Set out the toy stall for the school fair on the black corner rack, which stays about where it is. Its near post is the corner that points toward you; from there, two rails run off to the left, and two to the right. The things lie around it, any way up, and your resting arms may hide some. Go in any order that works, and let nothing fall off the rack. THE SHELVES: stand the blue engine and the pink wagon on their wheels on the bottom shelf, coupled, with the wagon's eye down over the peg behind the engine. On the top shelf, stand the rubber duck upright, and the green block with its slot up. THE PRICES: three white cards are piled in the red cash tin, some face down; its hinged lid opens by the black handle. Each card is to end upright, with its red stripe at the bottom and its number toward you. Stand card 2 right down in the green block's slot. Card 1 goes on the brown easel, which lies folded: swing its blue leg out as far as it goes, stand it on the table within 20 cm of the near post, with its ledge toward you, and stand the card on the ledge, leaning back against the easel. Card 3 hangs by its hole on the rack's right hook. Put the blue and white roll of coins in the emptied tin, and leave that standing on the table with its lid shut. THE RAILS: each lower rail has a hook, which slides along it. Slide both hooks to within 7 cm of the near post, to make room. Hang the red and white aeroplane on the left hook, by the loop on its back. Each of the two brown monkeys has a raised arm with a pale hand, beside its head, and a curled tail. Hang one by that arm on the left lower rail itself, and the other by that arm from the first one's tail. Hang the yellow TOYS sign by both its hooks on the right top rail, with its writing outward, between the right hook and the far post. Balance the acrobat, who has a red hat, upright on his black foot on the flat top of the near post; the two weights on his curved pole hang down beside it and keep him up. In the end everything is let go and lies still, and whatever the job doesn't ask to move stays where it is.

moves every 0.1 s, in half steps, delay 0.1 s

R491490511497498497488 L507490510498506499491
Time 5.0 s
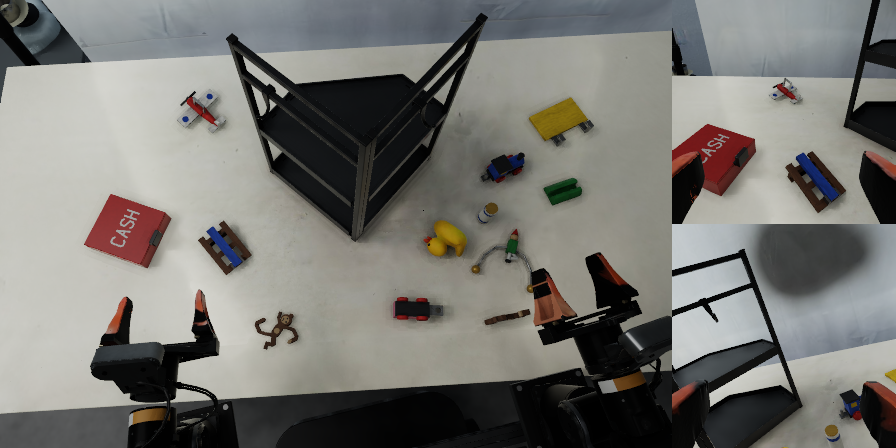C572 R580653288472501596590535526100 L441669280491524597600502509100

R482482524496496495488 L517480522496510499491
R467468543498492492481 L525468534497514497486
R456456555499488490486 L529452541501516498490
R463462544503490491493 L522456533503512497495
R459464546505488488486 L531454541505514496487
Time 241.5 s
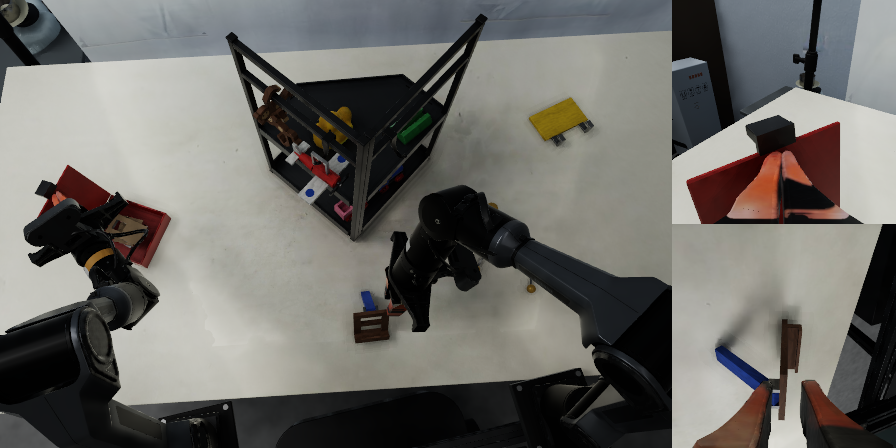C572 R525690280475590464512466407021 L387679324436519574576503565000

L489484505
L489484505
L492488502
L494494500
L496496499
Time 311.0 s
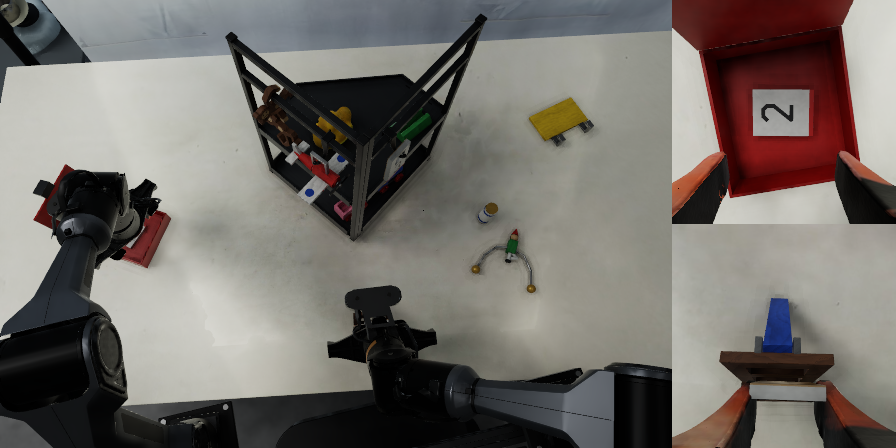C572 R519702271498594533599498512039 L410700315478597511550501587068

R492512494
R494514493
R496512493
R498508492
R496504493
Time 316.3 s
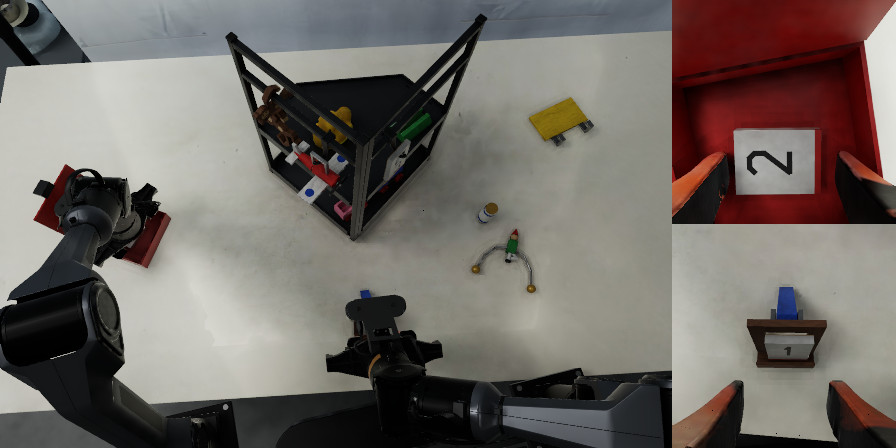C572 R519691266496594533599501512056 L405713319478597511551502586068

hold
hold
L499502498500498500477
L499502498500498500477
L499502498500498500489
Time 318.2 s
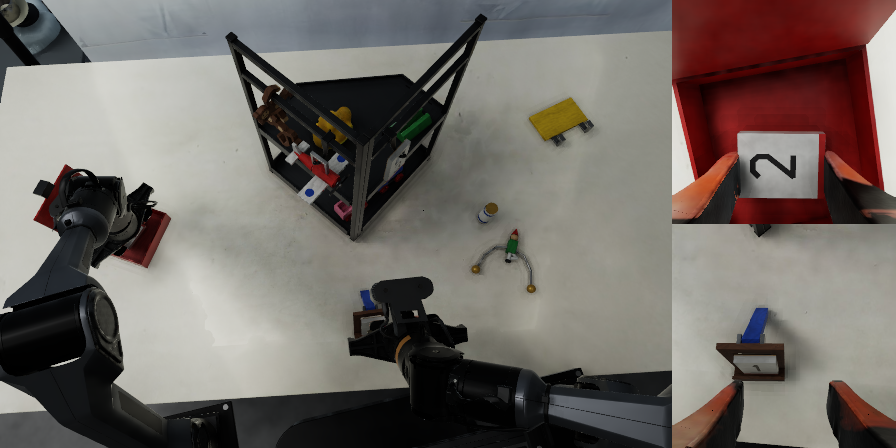C572 R529684273494594534599503511056 L405708317479597510550502586051

R556482527499504498500 L536452502502512501500
R561480530 L559454495502518499500
R574474536502504499500 L580450487500524500500
R556482527 L561462488500518500500
R556484525 L562466484498518501500
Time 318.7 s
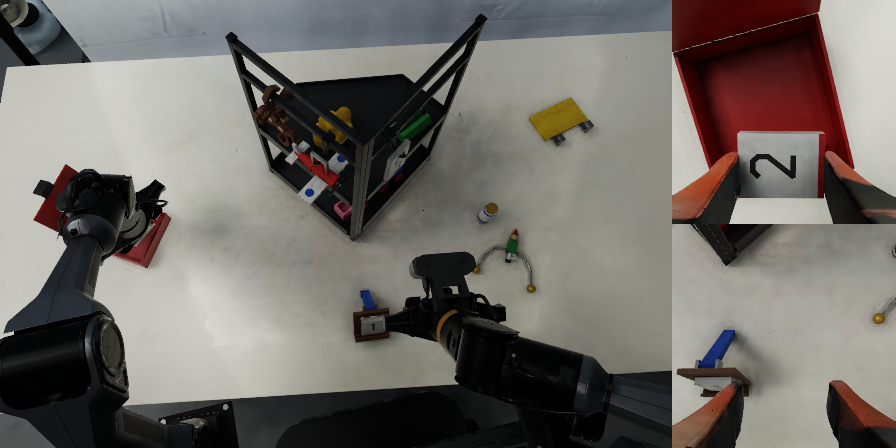C572 R540678280493593536600504508056 L415701316479597514559501580051

R562480527501504498500 L567464480500520500500
R574476532504504499500 L580460476500524500500
R557484525 L562466484500518500500
R557484523503504497500 L563468481500518500500
R564480525504504499500 L568466477500520500500
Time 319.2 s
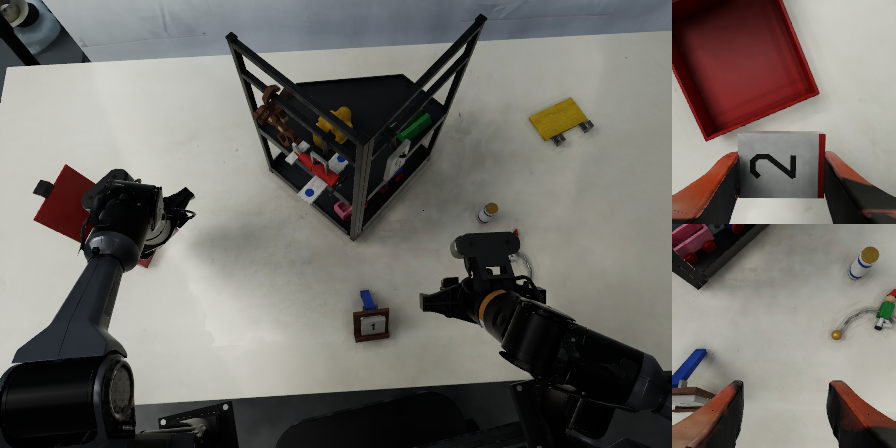C572 R552672285494592539600504505056 L427696313481597516569502572051

R573474528504504499500 L581464471500524500500
R556484521 L562470477500518500500
R556484519504504499500 L562470475500518500500
R563480521506504498500 L567468474502520499500
R574474524508506500500 L579464470502524499500
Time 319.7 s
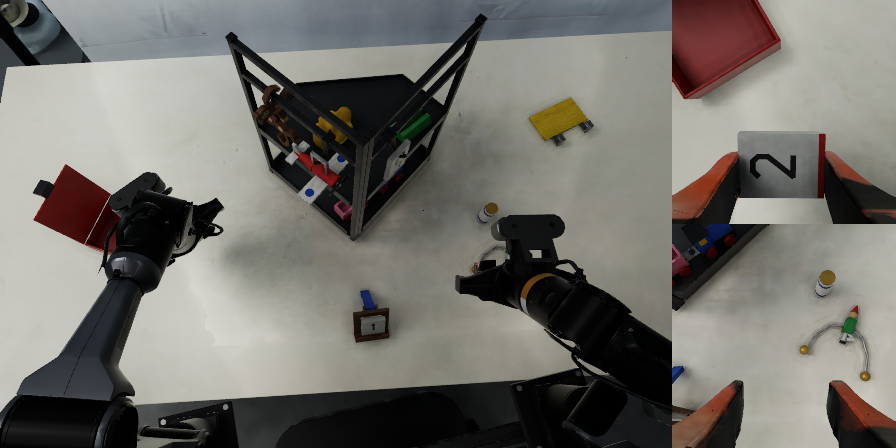C572 R564667291495590543600505502056 L441691308483597519580502561051

R555482517506504498500 L560470476502516499500
R555482515506504498500 L561472473502516499500
R561478517508506498500 L566472470501518498500
R573472520510506497500 L578468466501522498500
R553478516508504498500 L559472474502516499500
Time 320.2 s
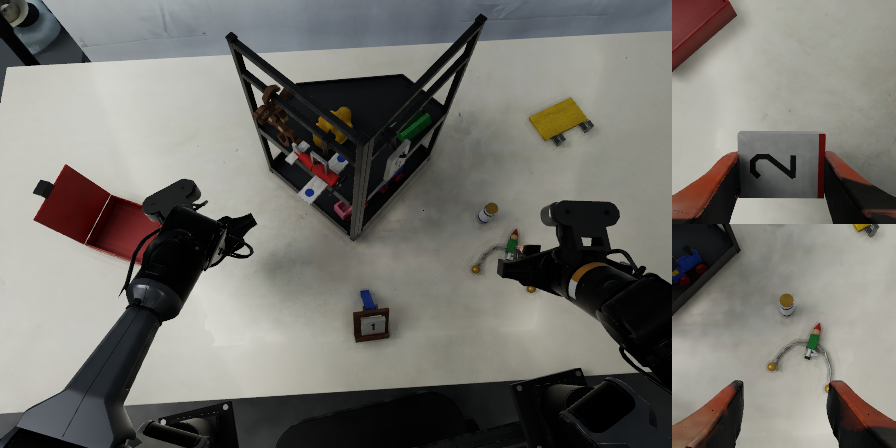C572 R578661294498588548600504497056 L455686303487597523588500547051

R551474516510504499500 L560474471502516499500
R556466521512506498500 L566472468502518499500
R568458526516508499500 L577468464502524499500
R548466521515504500500 L555474473502518499500
R550464521516504497500 L553474476504516499500
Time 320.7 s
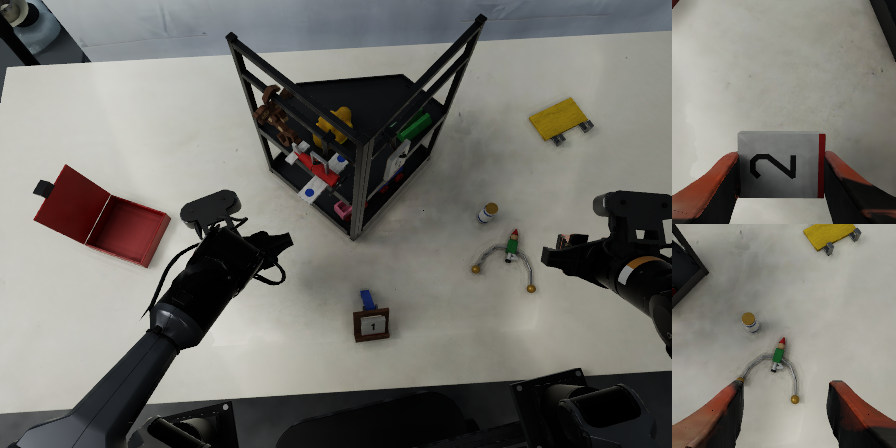C572 R590656297502585553600503491056 L468683297491596525594500534051

R557460523518508497500 L558472476504516499500
R571452527522510496500 L569470473506520498500
R551464522518506497500 L549472483506514498500
R524476516512502498500 L554474484506516498500
R505486511508500500500 L566476482504518499500
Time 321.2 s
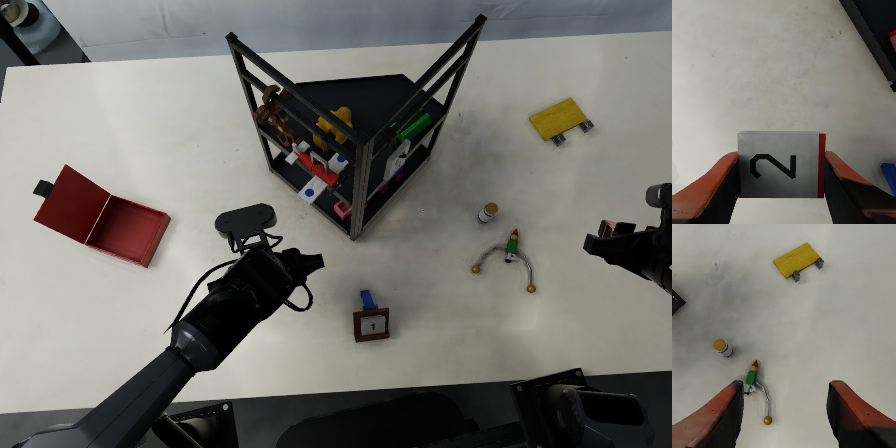C572 R600651299507580559599501487056 L479681293495596527597499522051

R503490510506500500500 L560476484504518499500
R503490510506500500500 L567486488504518499500
R503490510 L574494488502520501500
R502492508 L564496491502516501500
R502496506 L568500496501518502500
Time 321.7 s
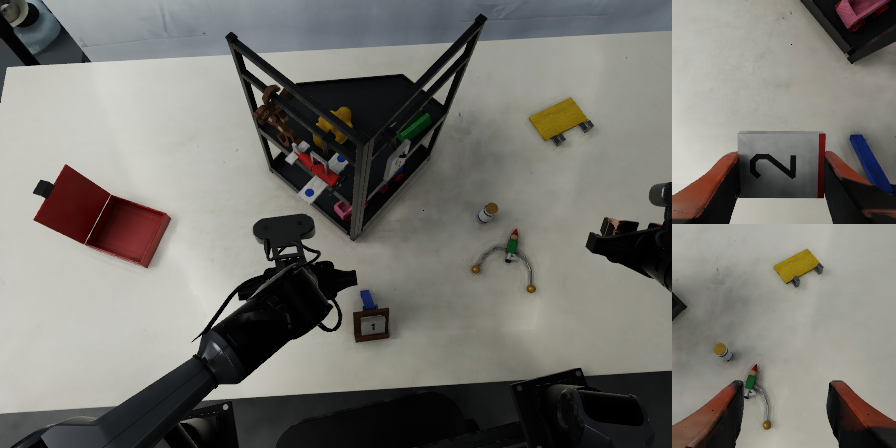C572 R601650300507579561599502487056 L493680289499596528600499508051

R501498504 L575504500501520502500
L566502503502518501500
L571508506502518501500
L578512510502520501500
L568508511502518501500
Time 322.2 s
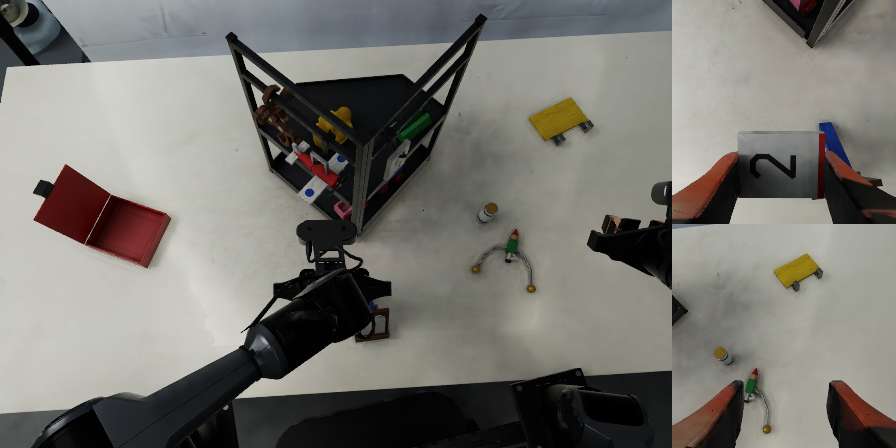C572 R601649300507578562599502487056 L505684289499596527600501497051

L573510514502520499500
L577514519502522499500
L574514517502522499500
L579520518502522499500
L582522521502522499500
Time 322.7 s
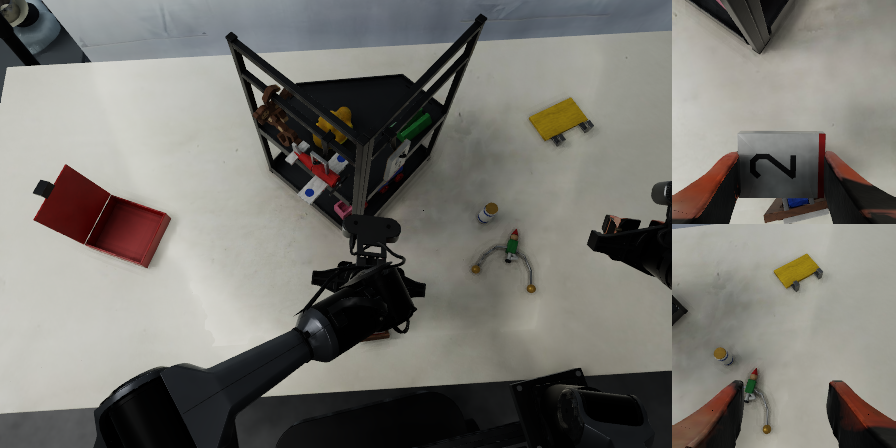C572 R601649300507578562599502487056 L518689292501597526599503484051

L588524524501524498500
L565514516501518498500
L565516516501518498500
L570520519499520498500
L584526523499522496500
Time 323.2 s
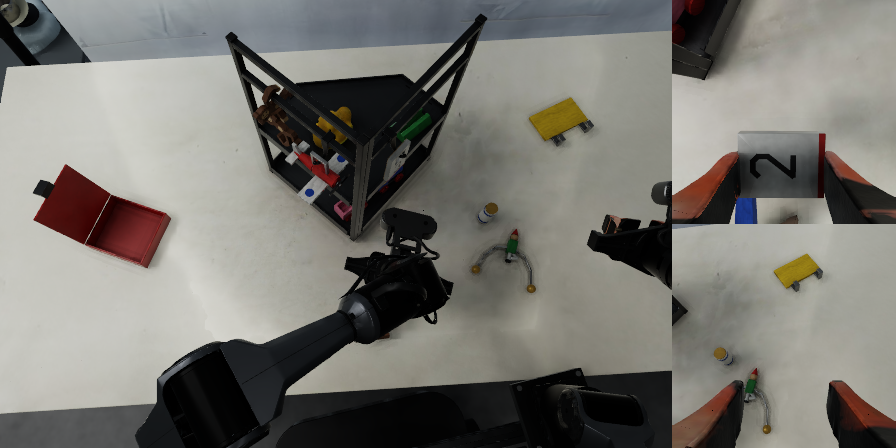C572 R601649300507578562599502487056 L531696296504597525596504472051

L565516516499518496500
L565518516501518496500
L570520517501520496500
L575522519503520495500
L563526515501518498500
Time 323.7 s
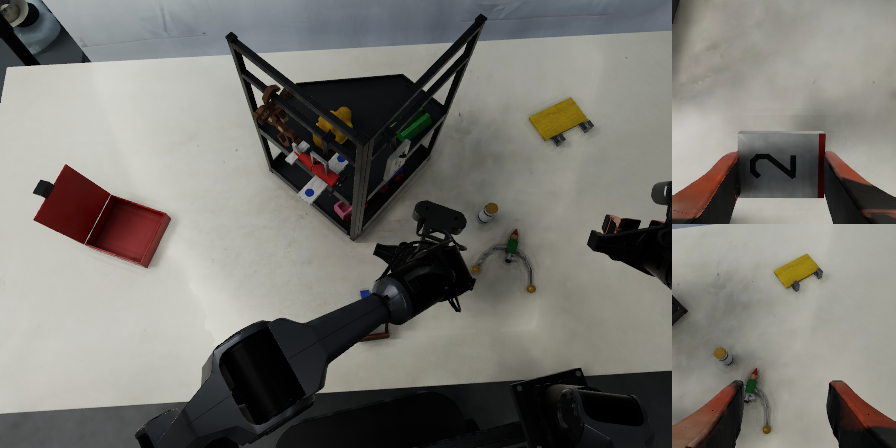C572 R601649300507578562599502487056 L543704301507597523592503460051

L548526508501514498500
L539522505501510496500
L532510501503506495500
L525506499503504495500
L520502498503502495500
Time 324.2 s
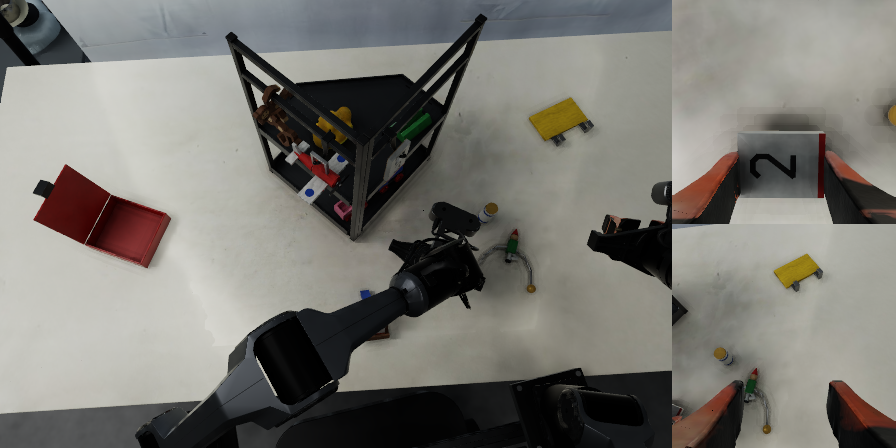C572 R601649300507578562599502487056 L547711302508597522589503455051

L518504499
L515508500
L511506497
L510506497
L508508498
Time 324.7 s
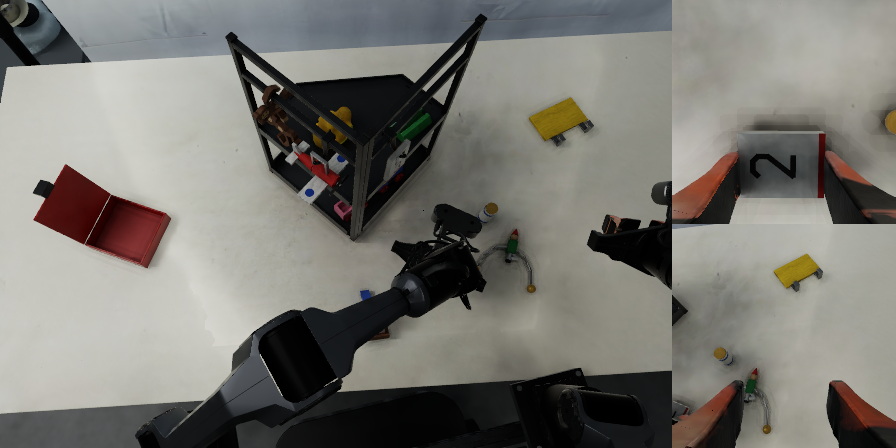C572 R601649300507578562599502487056 L549713302510597522589502455051

L510506497
L508502498
L508498498
L508496498
L508496498
L507496496
L507496496
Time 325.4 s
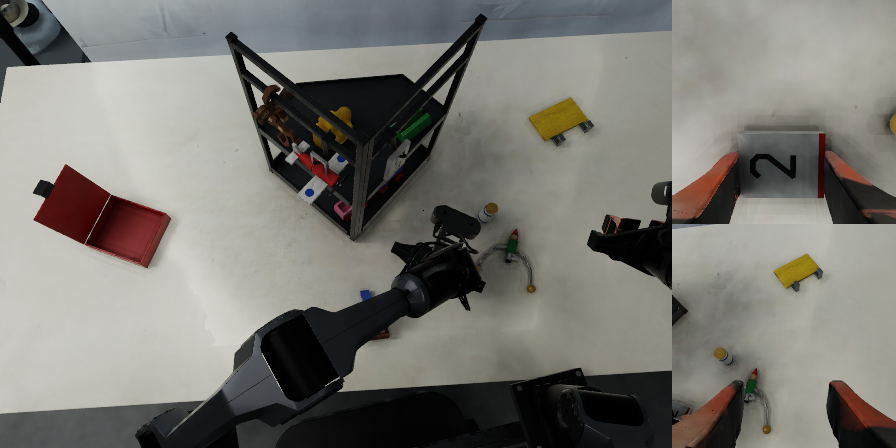C572 R601649300507578562599502487056 L549715302510597523589502455051

L506498498
L504498499
hold
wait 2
L502498501500502500518
L501498502500500500518
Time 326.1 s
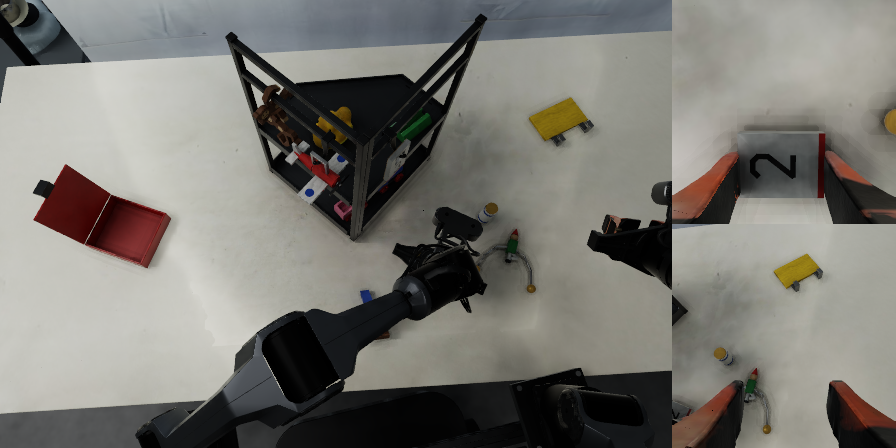C572 R601649300507578562599502487056 L549715302510597523589502454058

L501498502500500500510
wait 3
L497486497
L494474493
L491448484
L489422478
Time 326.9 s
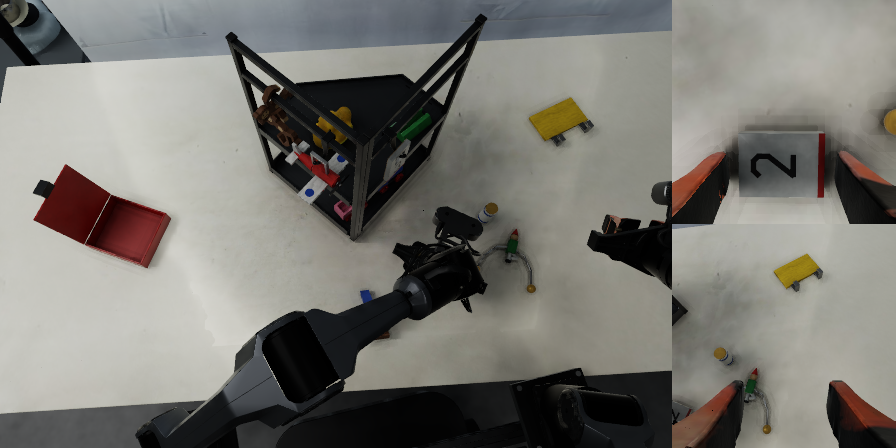C572 R601649300507578562599502487056 L549713301509597523589502455068

L500426494505508488500
L510442514510518478500
L520466532516526470500
L526484544519528465500
L526490551523526464495
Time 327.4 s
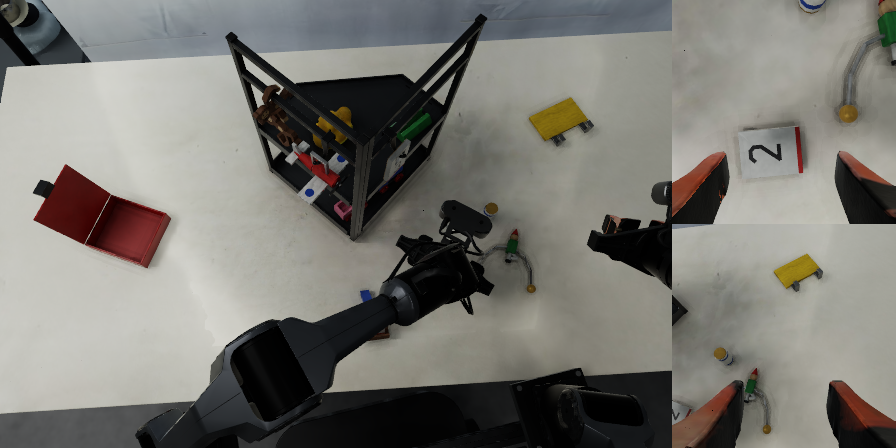C572 R601649300507578562599502487056 L552703303525593528582495443068

L528490552526526463495
L531486547528524462495
L530484545530524462500
L532480543535520462500
L529480541536516466500
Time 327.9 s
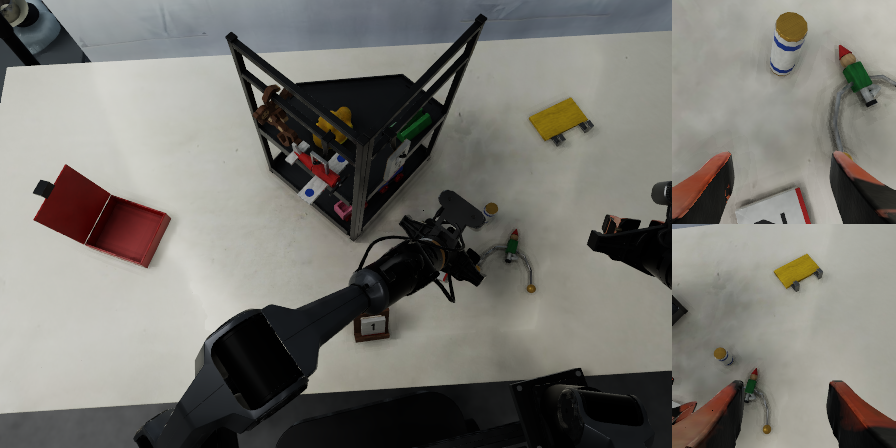C572 R601649300507578562599502487056 L559703311552578535567488427061

L520482532528508475500
L514490525525504480500
L509498522525502484500
L507500523525500486500
L504500520519500488500
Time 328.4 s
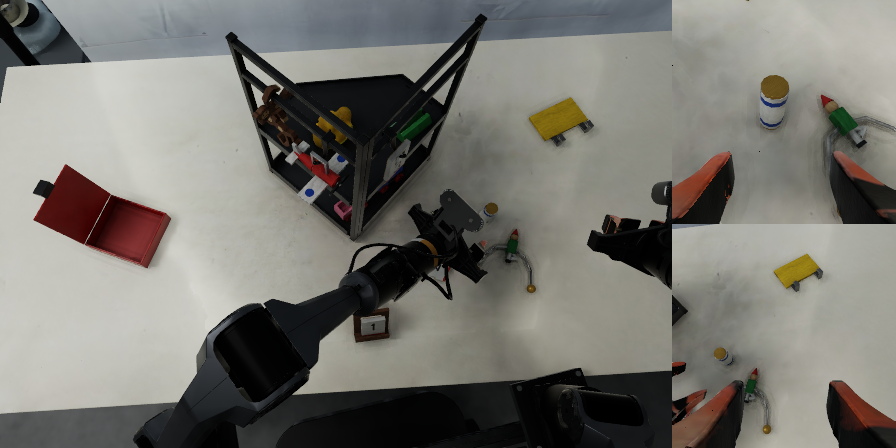C572 R601649300507578562599502487056 L564700316565561545561493421061

L503498518521498487494
L505498515524498489494
L507498517528498488500
L507498510522498491500
L503498503513498494500
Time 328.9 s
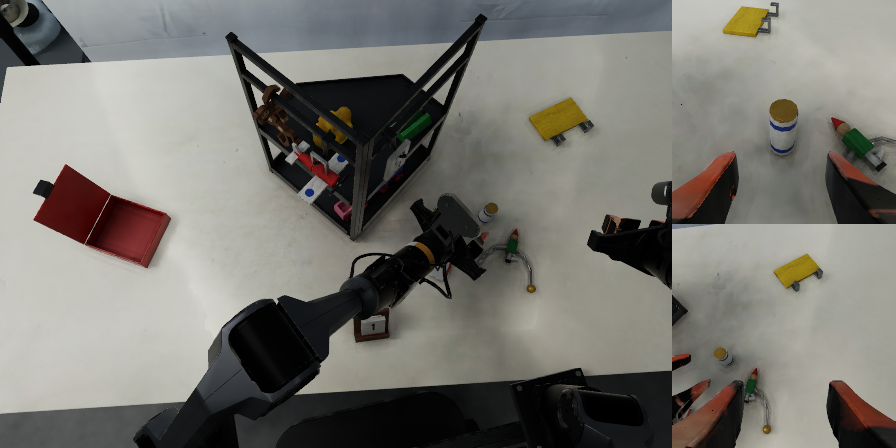C572 R601649300507578562599502487056 L566700319570548553560501420056

L498500501505498496500
L496502499
L494502500
L494504500
L496504499
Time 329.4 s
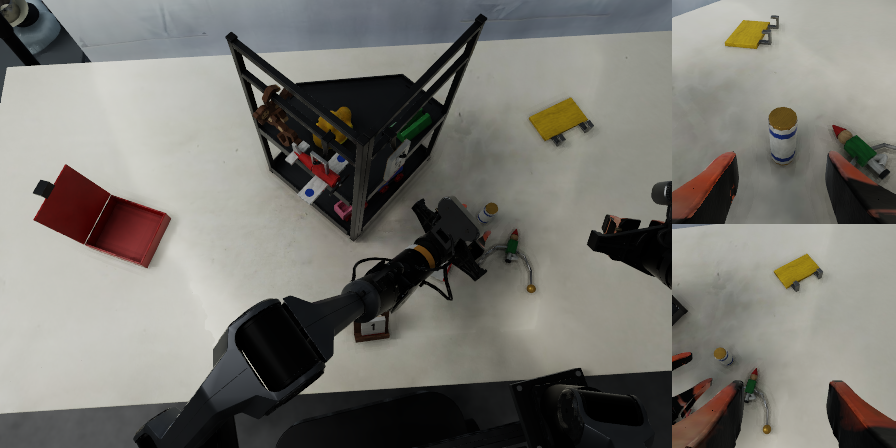C572 R601649300507578562599502487056 L566700319570546554560502420056

hold
hold
hold
hold
L516508512
L531514520
